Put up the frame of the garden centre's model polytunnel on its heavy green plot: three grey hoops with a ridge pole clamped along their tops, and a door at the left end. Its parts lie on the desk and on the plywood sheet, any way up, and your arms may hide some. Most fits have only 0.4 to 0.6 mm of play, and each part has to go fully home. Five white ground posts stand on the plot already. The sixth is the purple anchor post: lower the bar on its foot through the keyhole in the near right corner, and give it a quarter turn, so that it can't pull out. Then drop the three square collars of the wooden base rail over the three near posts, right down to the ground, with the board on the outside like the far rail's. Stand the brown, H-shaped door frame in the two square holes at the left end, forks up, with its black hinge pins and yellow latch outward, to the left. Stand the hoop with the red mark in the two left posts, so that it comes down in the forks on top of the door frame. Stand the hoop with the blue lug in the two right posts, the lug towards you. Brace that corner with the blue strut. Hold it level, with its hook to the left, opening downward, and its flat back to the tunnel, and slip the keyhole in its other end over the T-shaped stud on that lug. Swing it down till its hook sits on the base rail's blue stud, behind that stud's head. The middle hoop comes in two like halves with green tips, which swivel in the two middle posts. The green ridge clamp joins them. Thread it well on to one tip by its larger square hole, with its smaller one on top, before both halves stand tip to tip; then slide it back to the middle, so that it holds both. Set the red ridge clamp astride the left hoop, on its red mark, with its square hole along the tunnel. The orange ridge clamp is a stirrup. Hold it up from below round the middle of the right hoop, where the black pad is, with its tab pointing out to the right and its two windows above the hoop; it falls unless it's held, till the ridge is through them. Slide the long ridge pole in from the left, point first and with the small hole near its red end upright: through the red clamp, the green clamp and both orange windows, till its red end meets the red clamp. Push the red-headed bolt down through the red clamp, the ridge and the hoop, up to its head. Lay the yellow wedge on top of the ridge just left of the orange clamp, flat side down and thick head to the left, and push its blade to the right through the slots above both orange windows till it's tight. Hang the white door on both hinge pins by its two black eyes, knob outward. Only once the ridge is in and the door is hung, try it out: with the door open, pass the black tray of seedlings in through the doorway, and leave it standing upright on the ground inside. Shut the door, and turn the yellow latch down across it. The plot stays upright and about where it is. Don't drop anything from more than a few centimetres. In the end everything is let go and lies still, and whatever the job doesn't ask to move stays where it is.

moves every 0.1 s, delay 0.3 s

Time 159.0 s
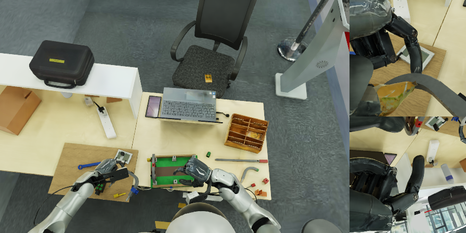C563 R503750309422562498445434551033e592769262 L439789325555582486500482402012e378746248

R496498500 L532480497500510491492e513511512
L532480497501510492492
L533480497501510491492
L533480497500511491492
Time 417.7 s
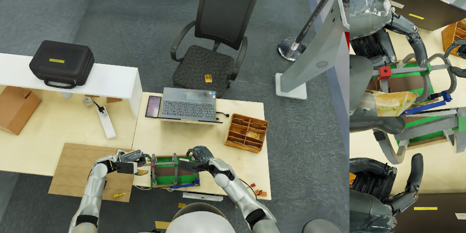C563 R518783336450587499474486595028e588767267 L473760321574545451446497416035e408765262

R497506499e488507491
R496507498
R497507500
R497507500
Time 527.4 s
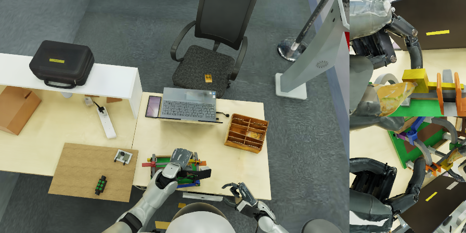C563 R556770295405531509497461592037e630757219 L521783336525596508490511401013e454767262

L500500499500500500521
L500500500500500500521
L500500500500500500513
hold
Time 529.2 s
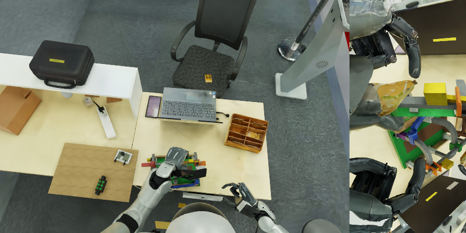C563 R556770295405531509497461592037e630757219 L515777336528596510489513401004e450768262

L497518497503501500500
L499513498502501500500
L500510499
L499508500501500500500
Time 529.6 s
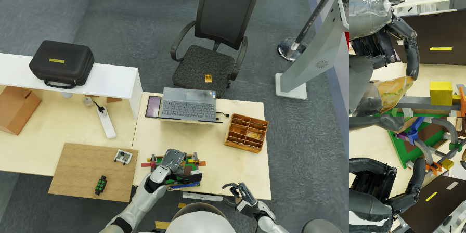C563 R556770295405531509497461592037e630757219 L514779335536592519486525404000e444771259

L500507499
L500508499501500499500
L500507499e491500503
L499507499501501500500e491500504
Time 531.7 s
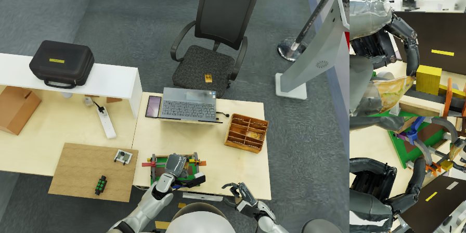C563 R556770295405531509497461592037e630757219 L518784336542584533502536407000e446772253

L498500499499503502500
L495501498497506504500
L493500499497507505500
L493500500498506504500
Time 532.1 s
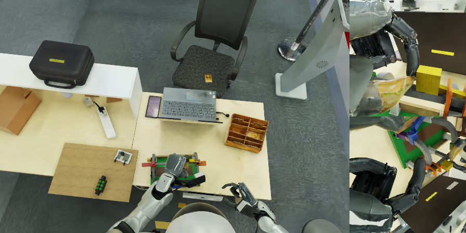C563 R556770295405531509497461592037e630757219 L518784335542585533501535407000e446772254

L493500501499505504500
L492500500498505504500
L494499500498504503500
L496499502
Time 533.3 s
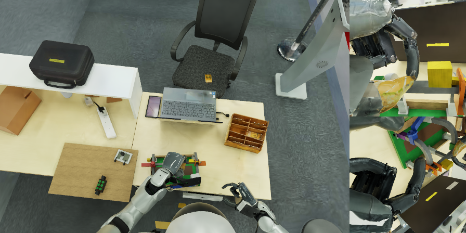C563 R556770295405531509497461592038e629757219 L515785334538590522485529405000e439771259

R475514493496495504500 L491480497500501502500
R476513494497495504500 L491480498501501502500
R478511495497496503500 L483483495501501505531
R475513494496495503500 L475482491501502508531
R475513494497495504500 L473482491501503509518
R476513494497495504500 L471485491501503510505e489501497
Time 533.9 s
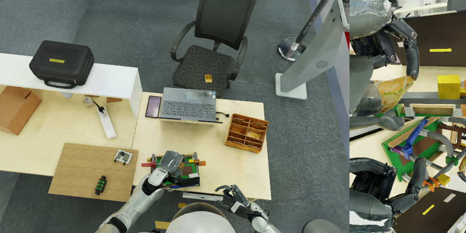C563 R548775292404527503493465593038e624762220 L511778333535591521483529406005e437771260

R474514494496495504500 L468485491502503511500e490501497
R475513494496495503500 L470488489501502510500
R473514493496495504500 L467493493500502512500
R471515493496494504500 L465497496500503513500
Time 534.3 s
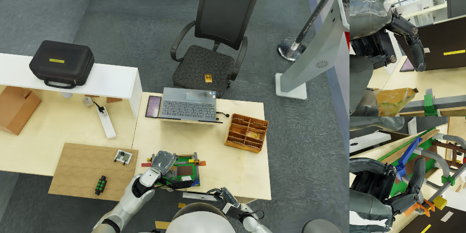C563 R538781289403522494488470595038e618767221 L500771329523595521475527407026e431771260

R475512494497495503500 L470497499501502511500
R488505498499498502500 L469500500501502512500
R497501500 L466503501501502513500
L469504503501501512500
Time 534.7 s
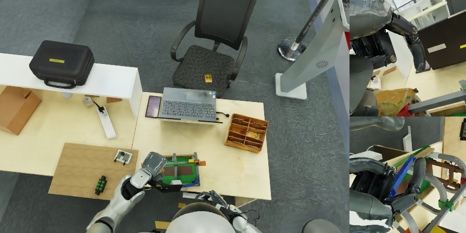C563 R527787286402516486482475595038e610771223 L487769326508598520467522408026e424770262

L470507504500501512500
L467509505500501513500
L469509506500500513500
L470511508500500513500
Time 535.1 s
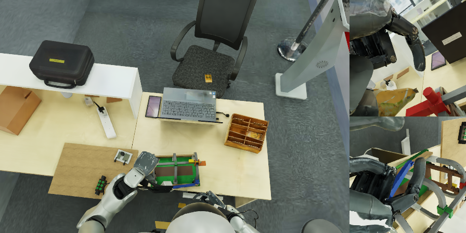C563 R525788286402515484481475595038e608772224 L475770326492597521462516409026e415767264

L469514510499500513500
L468514510500499512500
L470515512500499512500e475481508
L470518513499499513500e477480510
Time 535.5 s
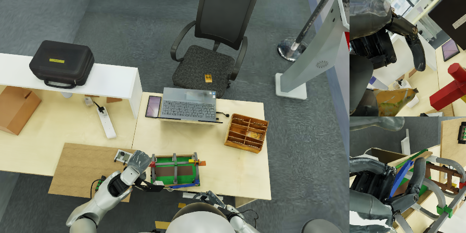C563 R525788286402515484481475595038e608772224 L463775328475595520458508409026e406762267

L468517515500498513500
L472518515500498512500
L474521515500498512500
L475520516500498511500
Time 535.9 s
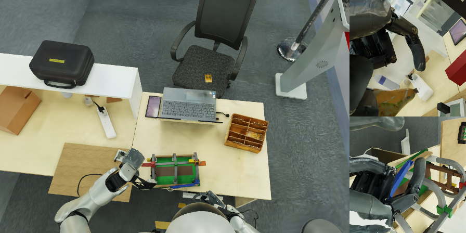C563 R525788286402515484481475595038e608772224 L451782333459589519459500409026e398755270

L479523516499498510500
L483525517499498509500e503493512
L486526517499498509500e507495513
L487524520500498508500
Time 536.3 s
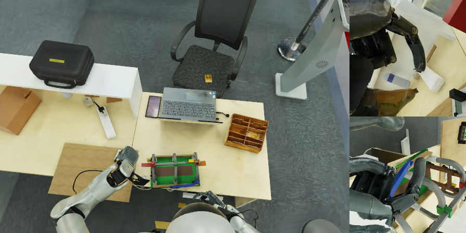C563 R525788286402515484481475595038e608772224 L441791339444581517462493408026e395752273

L491525520500498507500
L493524517500498507500
L498514511500499504500
L502511510
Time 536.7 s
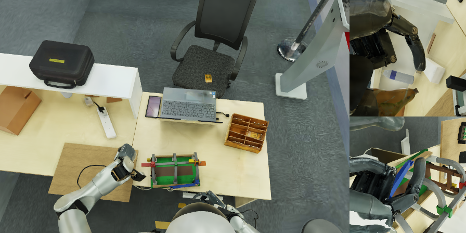C563 R525788286402515484481475595038e608772224 L434803346434573513466487407026e398750277

L503511512
L503511511
L503508510
L503507508
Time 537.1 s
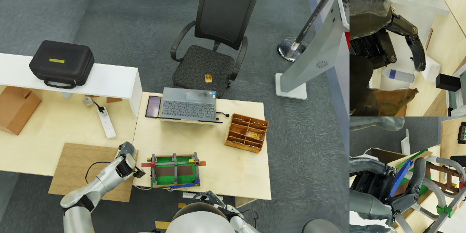C563 R525788286402515484481475595038e608772224 L432810351430570512469485406026e403751280

L503505506
L503504505
L503504504e504496507
L502504504e504496507
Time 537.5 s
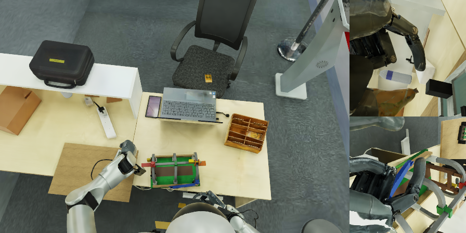C563 R525788286402515484481475595038e608772224 L432813355430570512469485406026e406751283

L501502506
L502503505
L503502502
L502500501
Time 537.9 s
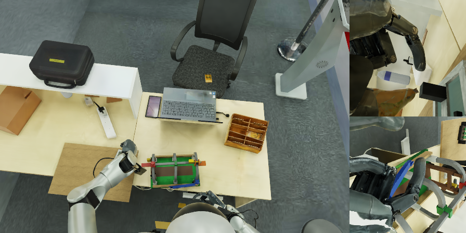C563 R525788286402515484481475595038e608772224 L433815357430570512469485406026e408750284

hold
hold
hold
hold
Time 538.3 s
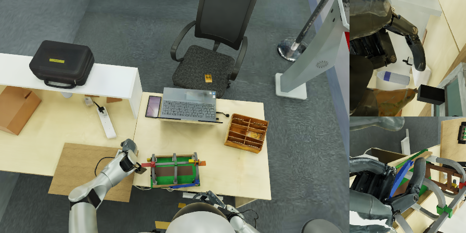C563 R525788286402515484481475595038e608772224 L433816358430570512469485406026e409750285

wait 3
L499502500
L497503500
L496504499
L495505499
L496505498
L496504498499500501500
L495505498
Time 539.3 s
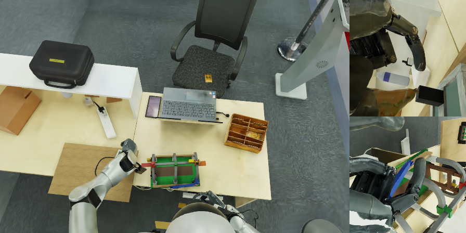C563 R525788286402515484481475595038e608772224 L433816358430570513468486406026e409750285

L495505499
L494505499
L496504498
L496504498
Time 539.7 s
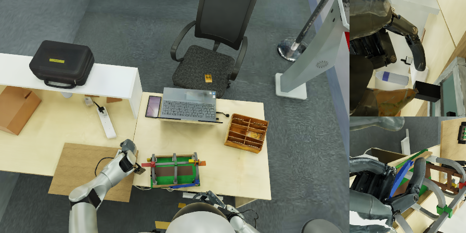C563 R525788286402515484481475595038e608772224 L431818358430570513468485407026e409751285

L495505499
L494506499
L496504498
L497504498
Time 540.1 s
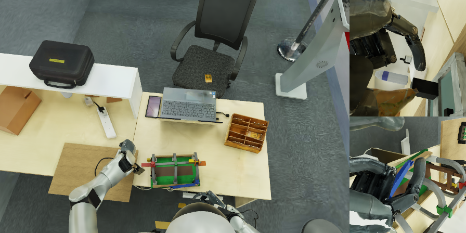C563 R525788286402515484481475595038e608772224 L430819358430570513468485406027e409751285

L497504499
L496504499
L497504499
L497504499
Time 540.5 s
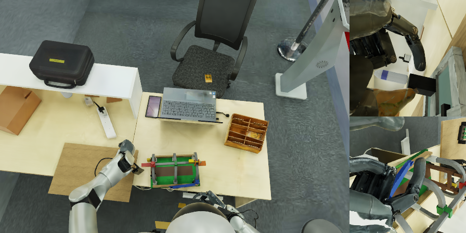C563 R525788286402515484481475595038e608772224 L429820358430570513468485406027e409751284

L497504498
L498503498
L499502498
L499502499
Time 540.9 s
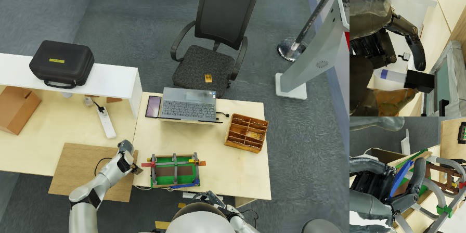C563 R525788286402515484481475595038e608772224 L427821358430570513468485406027e409751284

L499502499
L500501499
hold
hold
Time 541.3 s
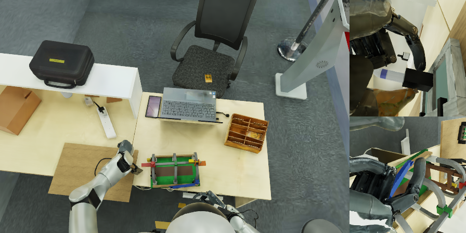C563 R525788286402515484481475595038e608772224 L427822358430570513468485406027e409751284

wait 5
L500501499500500500471
L500501499500500500471
L500500500500500500489
L499500500500500500489
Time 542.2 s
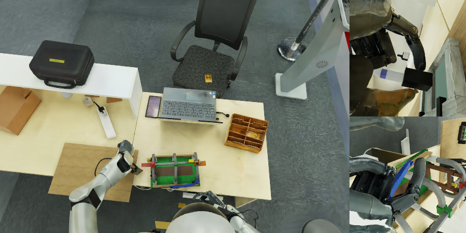C563 R525788286402515484481475595038e608772224 L427822358430570512468485406021e409751284

L499500500500500500489
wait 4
L500478500
L500455500500499500490
L497465504
L496487504
L498499501
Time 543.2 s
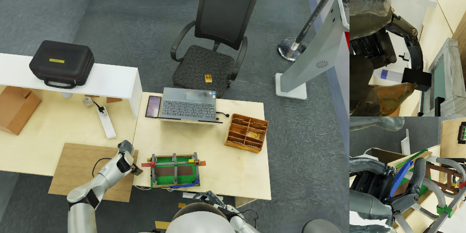C563 R525788286402515484481475595038e608772224 L428817357430570512468483407015e407750284

hold
hold
hold
hold
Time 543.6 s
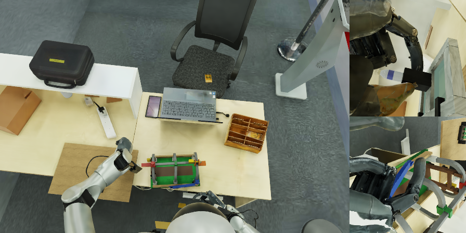C563 R525788286402515484481475595038e608772224 L427811358429570512469484406015e403748283

L503499488502496494490
L505498476504492487490
L503503467504490485490
L502505466504490485490
L504505468503491485490
L504505471503491485490
L505504474503491485490e498519462
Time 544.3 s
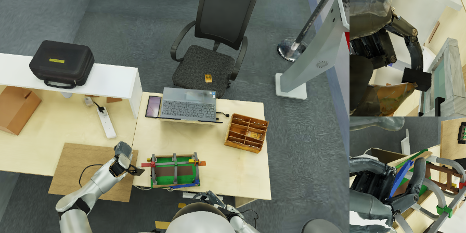C563 R525788286402515484481475595038e608772224 L430809350442581510478496403015e398752275

L505504475503491485490e503520460
L510506474503491484490
L510506476503491485490
L509504479503491485490
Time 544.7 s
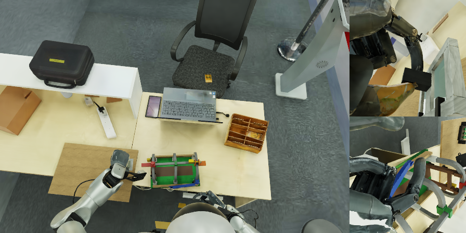C563 R525788286402515484481475595038e608772224 L432808341460591510492507401015e395758262

L509503481504491484490e516516462
L509502483504491484490e522518461
L513506480502490483490
L512504484503490484490
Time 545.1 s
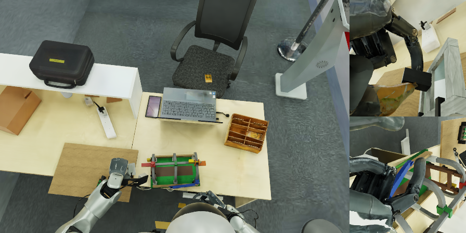C563 R525788286402515484481475595038e608772224 L435808334480597513507514401015e396763249

L510502487504491484490
L510502489504491484490e529510470
L510502490504491484490e535511471
L514503490503490483490
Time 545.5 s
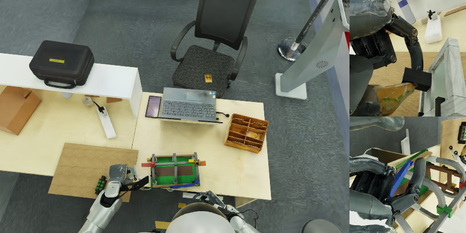C563 R525788286402515484481475595038e608772224 L439809328501598518525517405015e404768236

L512502492503490484490
L511501495504490484490
L511501497504490484490e530504486
L511501499504491484490e532503489
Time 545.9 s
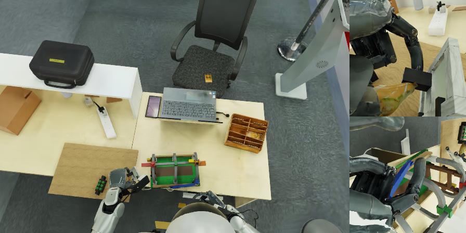C563 R525788286402515484481475595038e608772224 L443808326520594526541516410015e415771226

L513501501504490483490
L513501504504490484490
L513501506505490484490
L514501506504493488490
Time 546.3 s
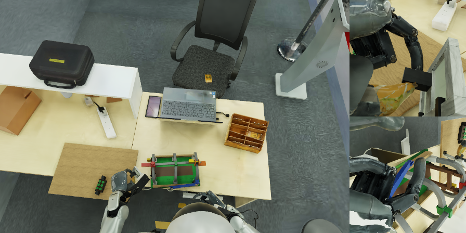C563 R525788286402515484481475595038e608772224 L447808325537586536556511418015e425772222

L514502504502496493490
L512501503501498496490e502501505
L511501503501499497490e497501505
L506501503501499498490
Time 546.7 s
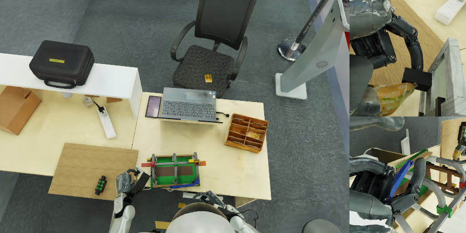C563 R525788286402515484481475595038e608772224 L452809327547575546567504425015e434773222

L505501502
L506501502501499498490
L506501502
L506500502501498498490e498501504
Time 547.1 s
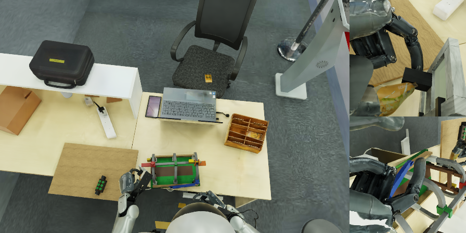C563 R525788286402515484481475595038e608772224 L456810328549573548568502427015e435773224

L505499502e496501504
L501500501
hold
hold
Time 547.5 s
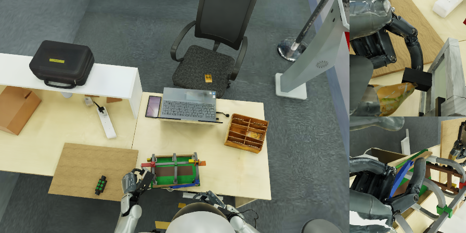C563 R525788286402515484481475595038e608772224 L458810329550571549570501428015e435774225

hold
L499501500499500499490
L499502499
hold
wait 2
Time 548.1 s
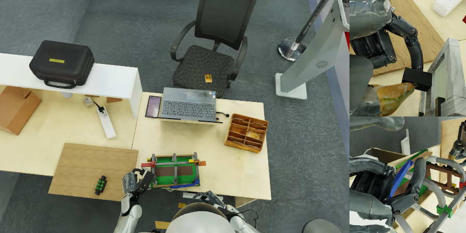C563 R525788286402515484481475595038e608772224 L458810329551571549570500428015e435774225

hold
L500503500
L500505500
L500505500
L500504501
L500505500
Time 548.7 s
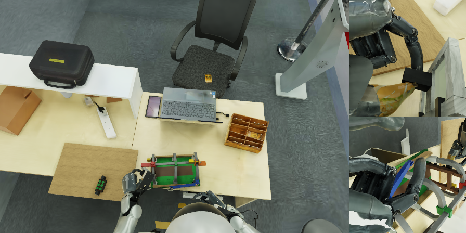C563 R525788286402515484481475595038e608772224 L458811328551571549570500428015e435774225

L500505500
L500506500
L500506500
L500506500
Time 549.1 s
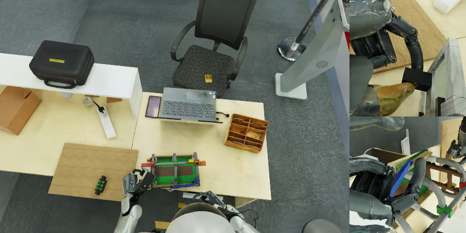C563 R525788286402515484481475595038e608772224 L458813329551571549570500428015e435774226

L500506500
L500504500
L500502500
L500500500
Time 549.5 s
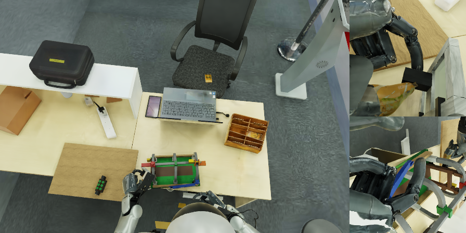C563 R525788286402515484481475595038e608772224 L458815329551571549569500428015e435774227

hold
hold
hold
hold
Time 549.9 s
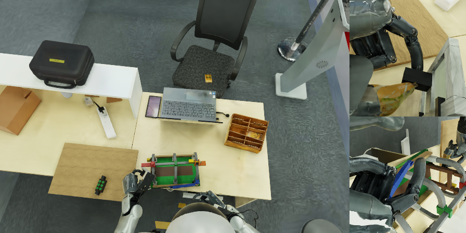C563 R525788286402515484481475595038e608772224 L458815329551571549570500428015e435774227

L500500500501500500521
L500500500501500500521
L500500500500500500513
hold
hold
